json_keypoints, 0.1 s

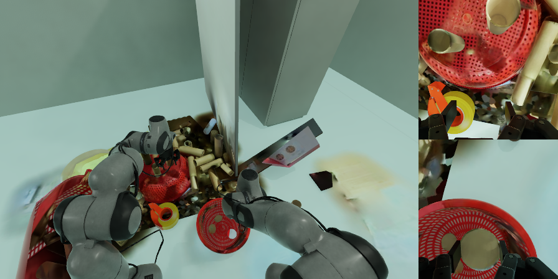R 357 -148 149, -3 1 -100, -66 -75 1, 54. L 575 246 266, -3 -1 -100, 47 -88 0, 68. Camera -78 8 1180, 69 1 -73, 0 -100 -1
{"right": {"points": [359.8, -148.8, 268.8, 381.1, -119.8, 148.5, 332.3, -175.3, 149.2]}, "left": {"points": [578.6, 248.1, 386.3, 595.7, 207.5, 266.3, 553.9, 285.4, 266.5]}}

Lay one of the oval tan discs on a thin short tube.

{"right": {"points": [357.5, -168.4, 292.6, 368.6, -155.2, 172.6, 346.5, -180.7, 172.5]}, "left": {"points": [548.9, 219.6, 370.5, 572.3, 181.7, 250.6, 526.0, 257.0, 250.4]}}
